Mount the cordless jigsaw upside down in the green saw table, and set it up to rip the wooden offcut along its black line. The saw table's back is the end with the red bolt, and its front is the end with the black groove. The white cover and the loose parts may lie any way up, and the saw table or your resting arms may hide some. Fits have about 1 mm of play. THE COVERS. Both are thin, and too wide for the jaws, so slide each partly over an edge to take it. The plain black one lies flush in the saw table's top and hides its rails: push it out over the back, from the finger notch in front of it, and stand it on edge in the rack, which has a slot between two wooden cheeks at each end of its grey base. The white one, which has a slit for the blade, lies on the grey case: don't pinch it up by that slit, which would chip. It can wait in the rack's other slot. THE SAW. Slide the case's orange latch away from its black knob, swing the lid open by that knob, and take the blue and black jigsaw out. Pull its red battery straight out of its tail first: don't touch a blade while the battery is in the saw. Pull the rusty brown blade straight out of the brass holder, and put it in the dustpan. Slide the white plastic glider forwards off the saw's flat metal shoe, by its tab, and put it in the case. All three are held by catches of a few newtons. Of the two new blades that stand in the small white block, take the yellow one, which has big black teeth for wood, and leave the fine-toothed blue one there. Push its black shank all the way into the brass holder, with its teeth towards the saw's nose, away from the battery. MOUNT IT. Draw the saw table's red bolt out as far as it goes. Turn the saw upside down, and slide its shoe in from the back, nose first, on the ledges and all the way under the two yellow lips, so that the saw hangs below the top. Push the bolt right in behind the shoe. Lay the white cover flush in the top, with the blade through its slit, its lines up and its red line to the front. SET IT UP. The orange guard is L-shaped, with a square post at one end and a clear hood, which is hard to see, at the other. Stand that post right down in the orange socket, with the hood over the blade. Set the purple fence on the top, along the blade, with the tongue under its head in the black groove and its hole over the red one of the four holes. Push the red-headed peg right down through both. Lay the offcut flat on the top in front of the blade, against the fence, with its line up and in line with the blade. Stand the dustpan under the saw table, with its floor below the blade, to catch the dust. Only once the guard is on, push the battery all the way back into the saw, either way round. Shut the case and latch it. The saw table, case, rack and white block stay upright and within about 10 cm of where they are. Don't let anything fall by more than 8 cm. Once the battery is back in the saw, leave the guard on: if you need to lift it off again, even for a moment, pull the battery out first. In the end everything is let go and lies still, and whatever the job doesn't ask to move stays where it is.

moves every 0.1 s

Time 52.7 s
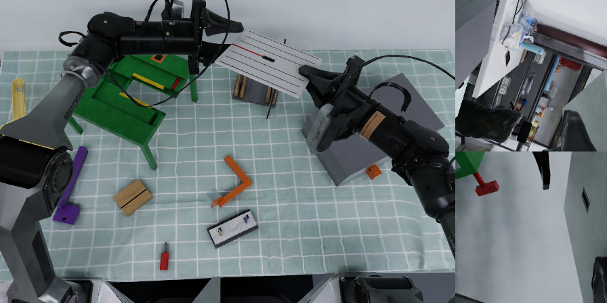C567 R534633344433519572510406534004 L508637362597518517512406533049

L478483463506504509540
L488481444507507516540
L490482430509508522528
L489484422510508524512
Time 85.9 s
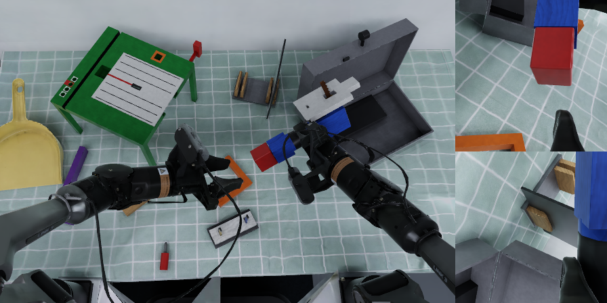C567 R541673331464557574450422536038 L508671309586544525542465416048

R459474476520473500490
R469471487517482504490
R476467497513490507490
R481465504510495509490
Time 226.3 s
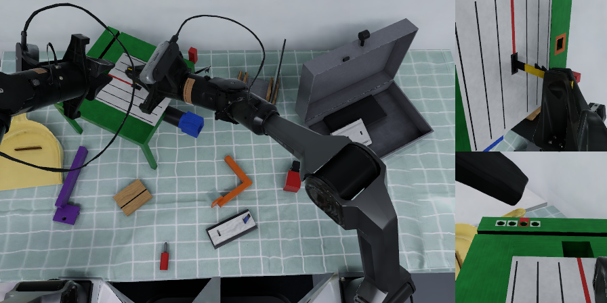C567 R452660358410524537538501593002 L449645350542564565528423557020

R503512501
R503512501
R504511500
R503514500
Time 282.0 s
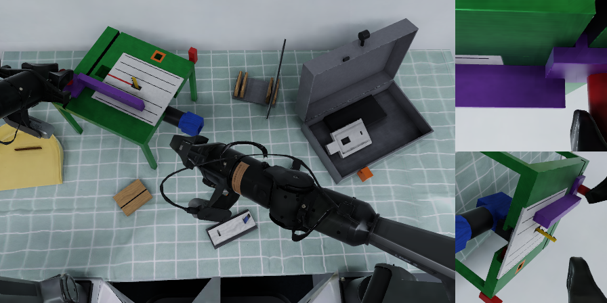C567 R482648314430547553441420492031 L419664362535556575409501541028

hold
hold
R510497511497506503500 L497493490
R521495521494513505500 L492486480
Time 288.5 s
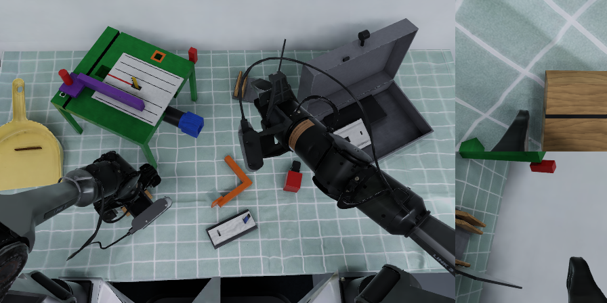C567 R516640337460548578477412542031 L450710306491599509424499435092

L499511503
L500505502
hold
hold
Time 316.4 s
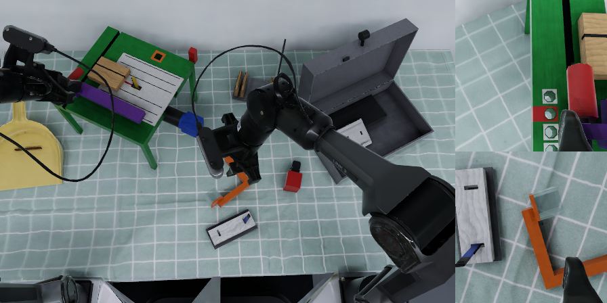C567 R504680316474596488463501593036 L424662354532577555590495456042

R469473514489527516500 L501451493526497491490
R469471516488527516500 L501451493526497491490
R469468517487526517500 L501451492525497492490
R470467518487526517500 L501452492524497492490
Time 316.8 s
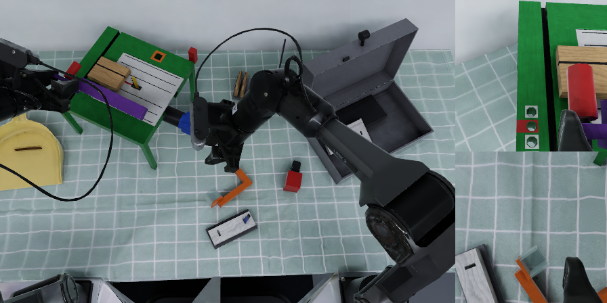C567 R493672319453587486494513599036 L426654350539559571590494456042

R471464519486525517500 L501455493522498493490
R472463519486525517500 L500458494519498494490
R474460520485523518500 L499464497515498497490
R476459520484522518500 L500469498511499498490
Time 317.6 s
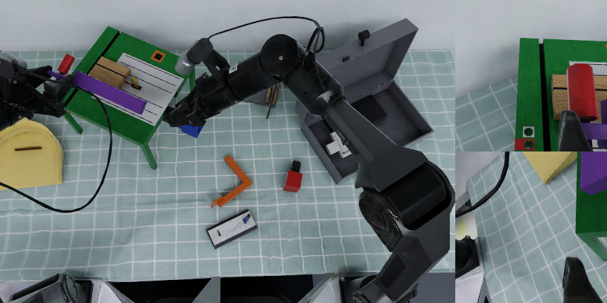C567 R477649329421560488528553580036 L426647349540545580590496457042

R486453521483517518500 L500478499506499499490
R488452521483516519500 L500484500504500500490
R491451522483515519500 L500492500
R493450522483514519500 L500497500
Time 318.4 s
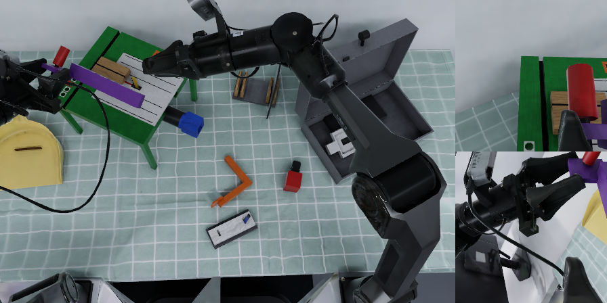C567 R469629340404527495522586545036 L426643349540541582590498457042

R481528504499502504500
R481536501
R483535499
R485532499503501500500
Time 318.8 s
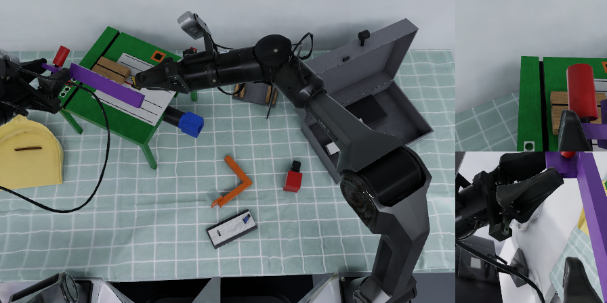C567 R464642340403526495521588543036 L426643349540541582590498458042

R490519500503501501500
R495507501503501501500
R498498501
R499496501
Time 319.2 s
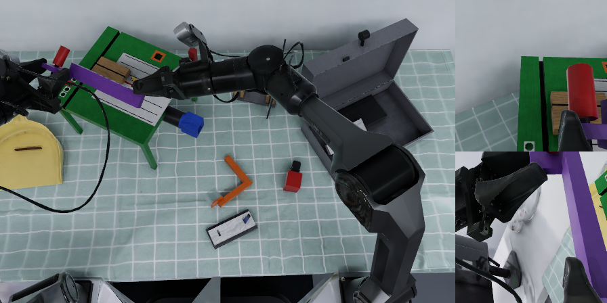C567 R462646340403526497522587544036 L426643349540541582590498458042

R499496501
R499496501
R499496500
R499497500
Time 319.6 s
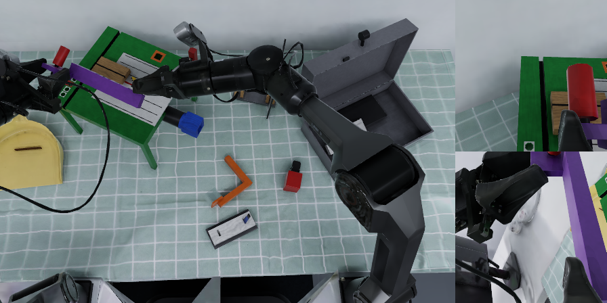C567 R462646340403525497522587545036 L426643349540541582590498457042

R500497499
R500497500
R500498500
R500498500
R500498500
R500498500
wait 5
R495501500
R489502500499500501500
R486504500
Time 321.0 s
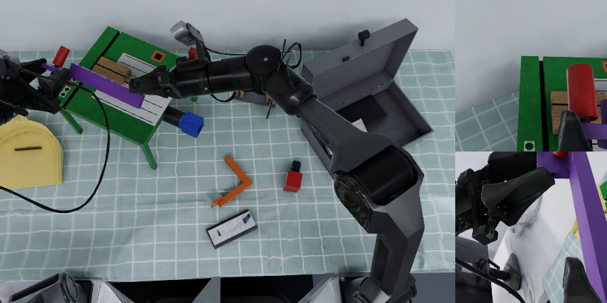C567 R461645340403525498521586546036 L426643349540541582590498457042

R485507501498500502500
R485510502
R485510503
R485509503
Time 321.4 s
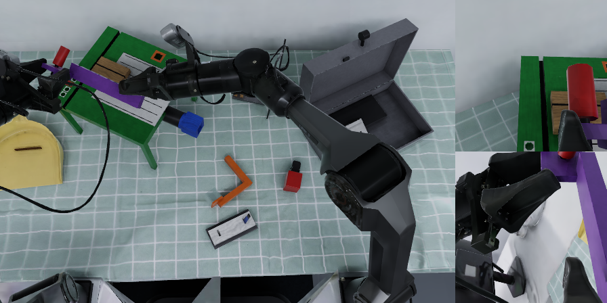C567 R455646340403523497519587545036 L426643349540541582590498457042

R486508502
R486509502
R486509502
R490509502
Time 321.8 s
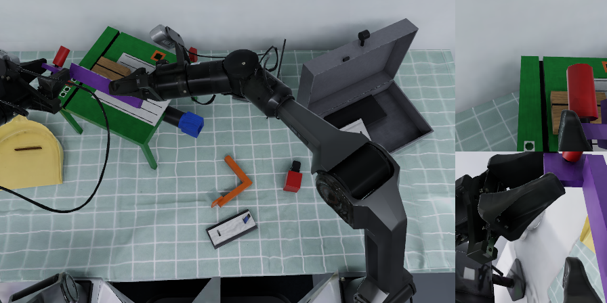C567 R451646340403522497519587546036 L426643349540541582590498457042

R495508502
R498507502
R499507502
R499507502498501499465
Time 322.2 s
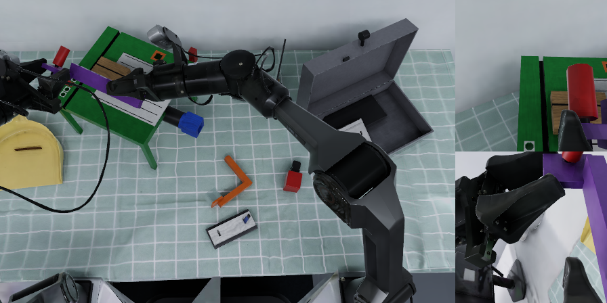C567 R450647340403522497519587545029 L426643349540541582590498457042

R500506501498501499465
R500504501499500499479
R500501498499499499488
R500501498499499499488
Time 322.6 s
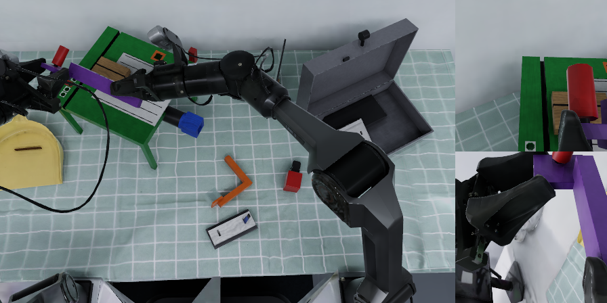C567 R450648341403523498520587544014 L426642349539541582591498458042

R500501498500499500488
R500501498
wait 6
L500500500500500500525
L500500500500500500525
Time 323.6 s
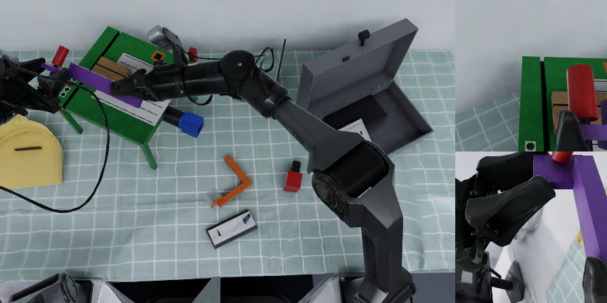C567 R450649340403523497520588544014 L426642349539541582591498458053

L500500500500500500521
R500497501
R500495503 L496497493
R500495503 L492494485
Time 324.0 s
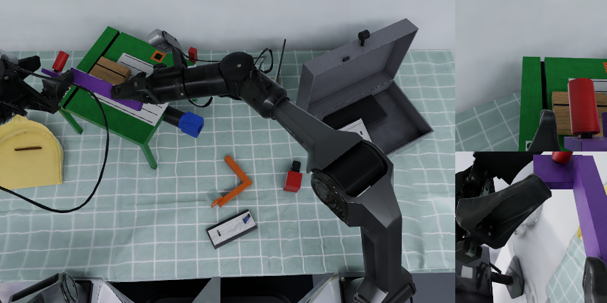C567 R450650340403524496520588544014 L425642348539541583591498458065

R500495502 L490491478
R500495502 L490491475
R500496502 L491493474
R500496502 L491494475
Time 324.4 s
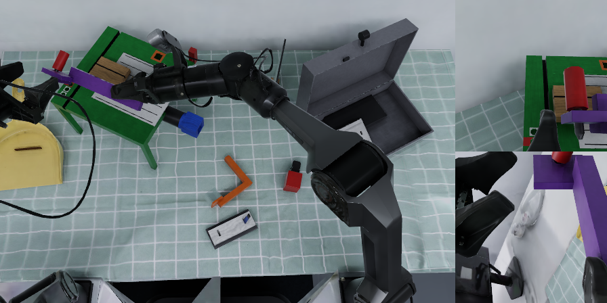C567 R450650340403524497520588544014 L421637341539540583591499458065

R500496501 L495497482
R500496501 L499501490
R500496500 L500503495
R500497500 L500503497
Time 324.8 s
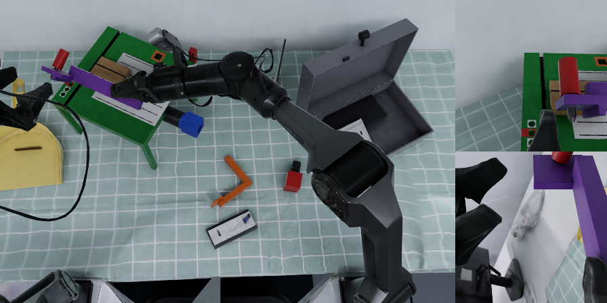C567 R450649340403524497520588544014 L420636338539540583591499458065

L500503497
L500503498
L501503498
L501502499
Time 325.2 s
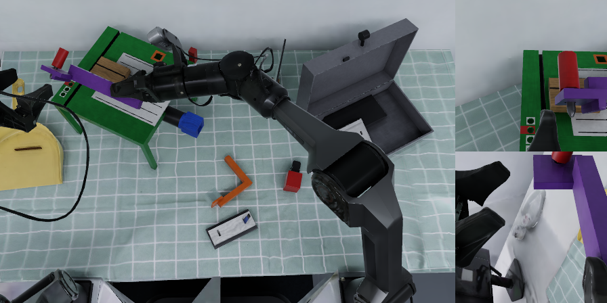C567 R450649340403523497520588544014 L420637338539541582591498458065

hold
hold
hold
R500501501503500498490 L500500500500500500460
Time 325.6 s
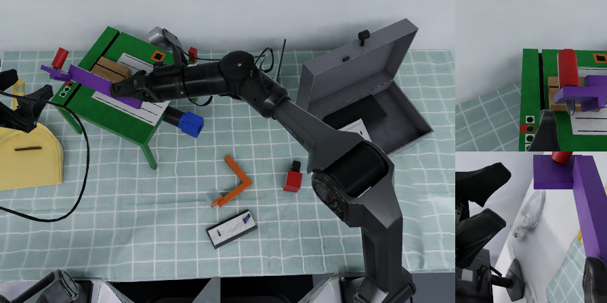C567 R450649340403523497520588544014 L420637338539541582591498458059

R499502502507500496490 L500500500500500500460
R499503504512500494490 L500500500500500500473
R499504505515500492490 L500500500500500500492
R499505506518500491490
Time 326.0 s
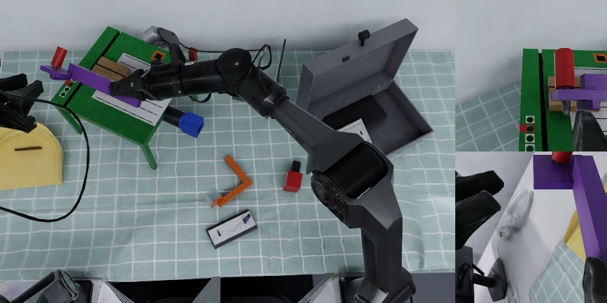C567 R450649341404529500524581553014 L420637338539541582591498458025

R499506507520501490490
R499506508521501490490
R499506509521501490490
R500506510521501490490
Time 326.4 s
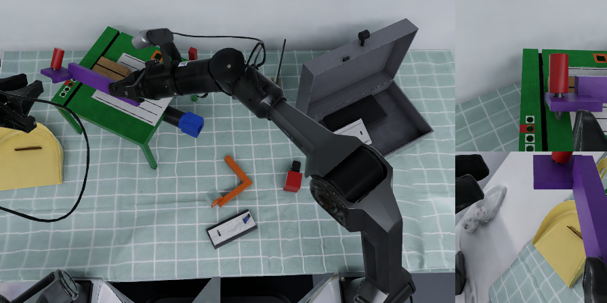C567 R449650342407536506530568567014 L420637338539541582591498458025

R500506510520501490490
R500506510520501490490
R500505511521501490490
R500504511521501490490
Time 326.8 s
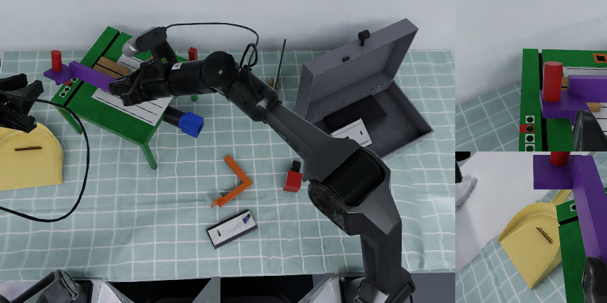C567 R449652345411544514536549579014 L420637338539541582591498458025

R500503512521501490490
R500503512521501490490
R501503512522501491490
R501503512521501491490
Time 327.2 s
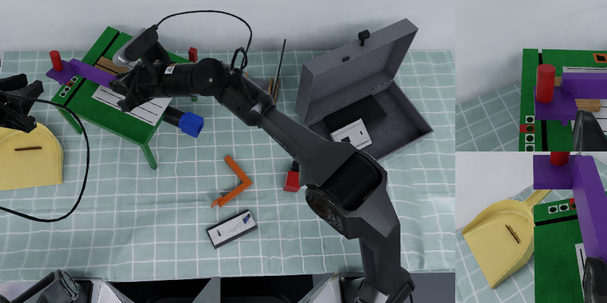C567 R448653348416548524540525588014 L420637338539541582591498458025

R500503512521501491490
R500507510518502491490
R500509508515501492490
R500514506510501495490
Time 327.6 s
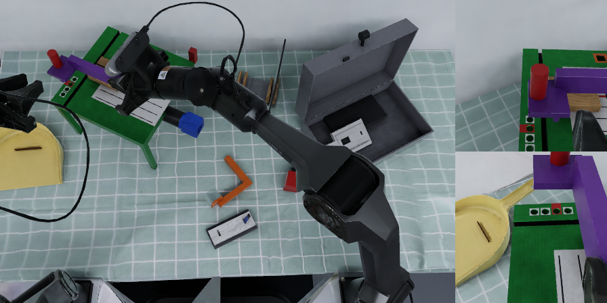C567 R448654350419549533541506591014 L420637338539541582591498458025

R500519505506501496490
R499522504504501497490
R498523503502502499490
R497526502
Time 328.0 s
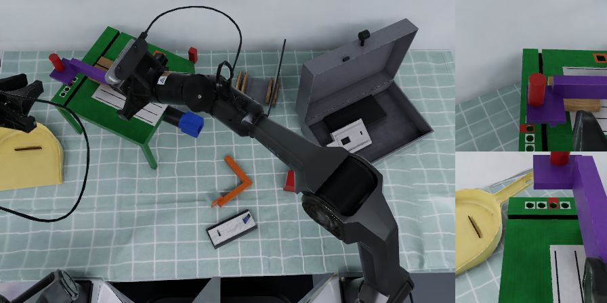C567 R447657350420549535541501591014 L420637338539541582591498458025

R497528502
R498523502
R500517503
R501513503
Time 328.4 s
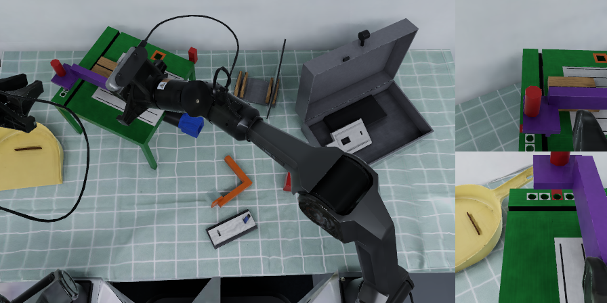C567 R446661350420548535541501591014 L420637338539541582591498458025

R501510503
R502511503
R502511503
R501510502
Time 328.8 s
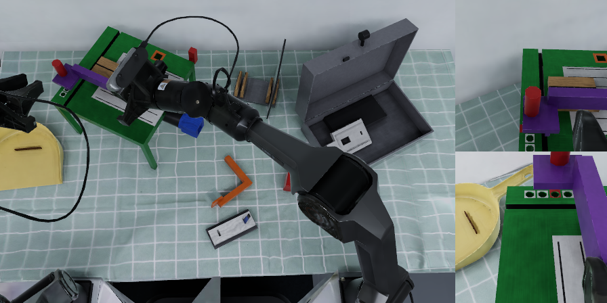C567 R447662350421549536542501591014 L420637338539541582591498458025

R501507501
R500503501
hold
hold
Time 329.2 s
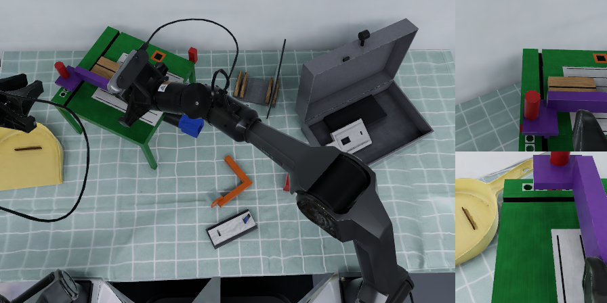C567 R447664350421550536542501591014 L420637338539541582591498458025

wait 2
R500501500
R499504499
R499506499500499499490
R499508499
R499509498
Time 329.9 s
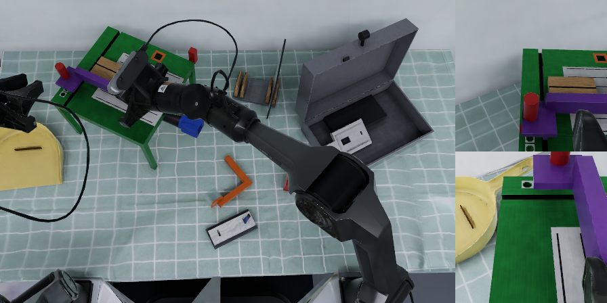C567 R446665350421550536542500591014 L420637338539541582591498458025

R500509498
R500506498
R500505499
R500503499
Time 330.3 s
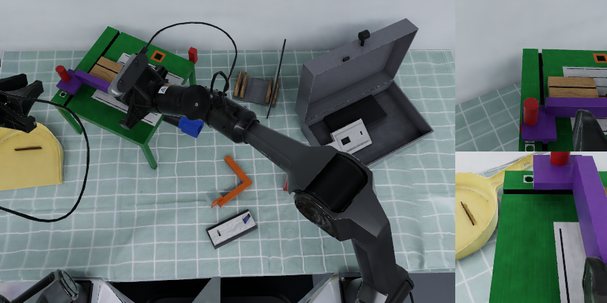C567 R446667350421550536541500591014 L420637338539541582591498458025

R500502499
R500502499
R500502499
R500502499
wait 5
R500502500
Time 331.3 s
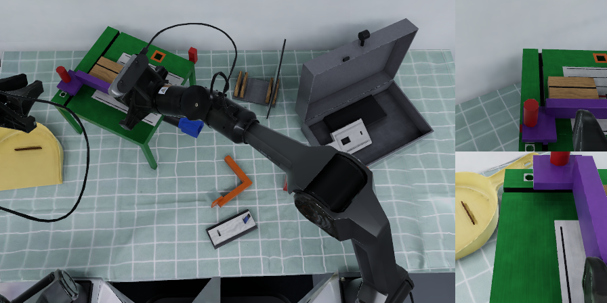C567 R446667350421550536542501591014 L420637338539541582591498458025

R500504500
R500506500
R500507500
R501506501
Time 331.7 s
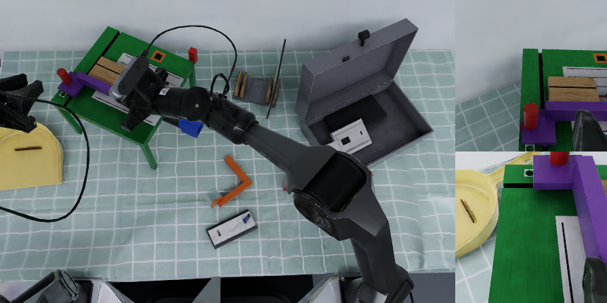C567 R446669350421550536542501591014 L420637338539541582591498458025

R501506501
R501504501
R501502501
hold
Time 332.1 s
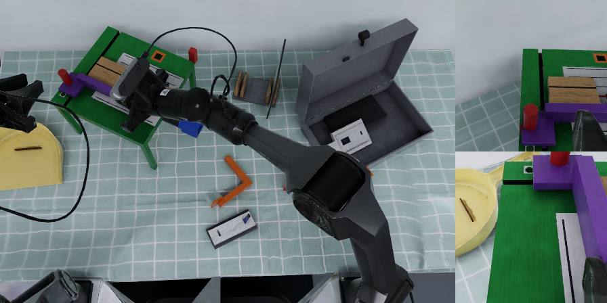C567 R446669350421550536542501591014 L420637338539541582591498458025

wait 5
R501502500
R501504501500501500490
R501504500
R501503500
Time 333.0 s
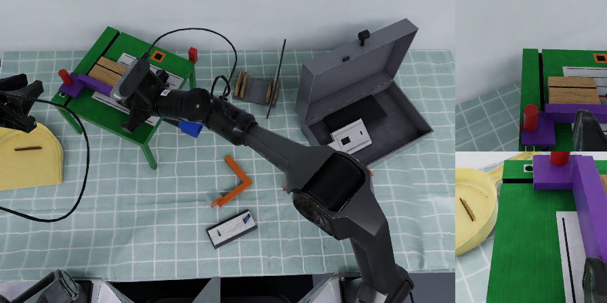C567 R446670350421550536542501591014 L420637338539541582591498458025

R501502501
R502502501
R502502501500500500515
R501502501500500500515
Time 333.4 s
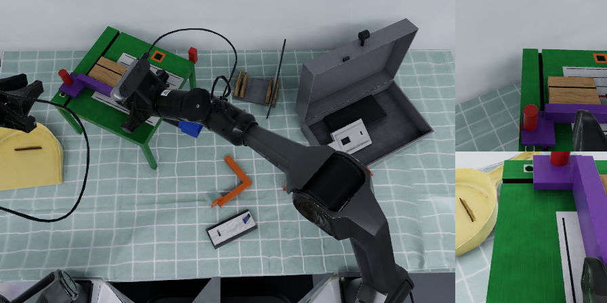C567 R446670350421549536542501591021 L420637338539541582591498458025

R501501500500500499512
hold
hold
hold
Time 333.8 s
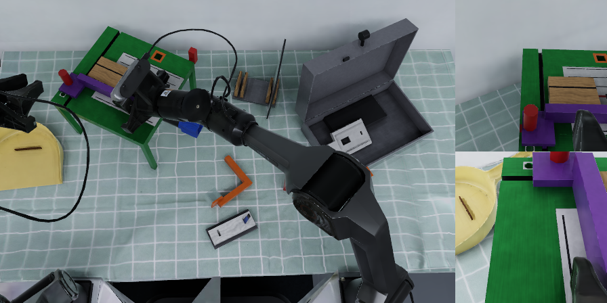C567 R447670350421550536542501591027 L420637338539541582591498458025

hold
hold
hold
hold
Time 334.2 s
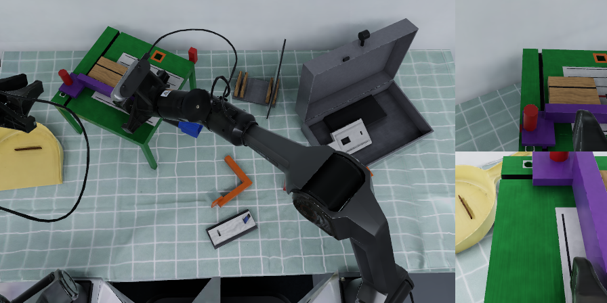C567 R447671350421550536542501591027 L420637338539541582591498458025

R506488497 L506504509496500502475
R513478493 L512509518492500503475
R520468485501497499507 L516513529489499506489
R525464480501494497507 L516517536487498507500
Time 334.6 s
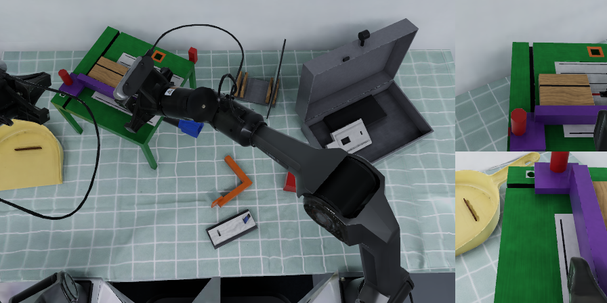C567 R450664347421550536541499591032 L426639342540549577590497456000

R530472472503489491500 L517519539485497508500
R533482465504484486500 L518519540485497508500
R538492463505482481500 L518518540485497508500
R542498464504483479500 L518518540486498508500
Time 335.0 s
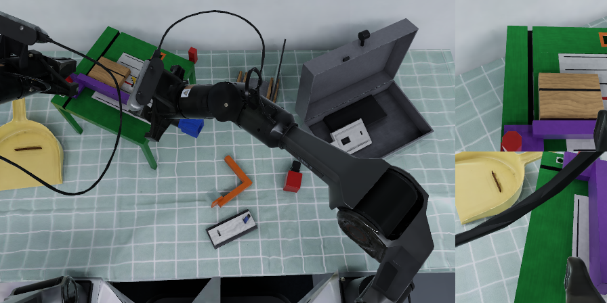C567 R460656337424559526524489596034 L433645354535566567590497456000

R547506469504485477500 L519518540486498508500
R549512473504486476500 L520519540486498508500
R546525479504487476500 L522520538485499508500
R542535484504487477500 L523520537484499509500
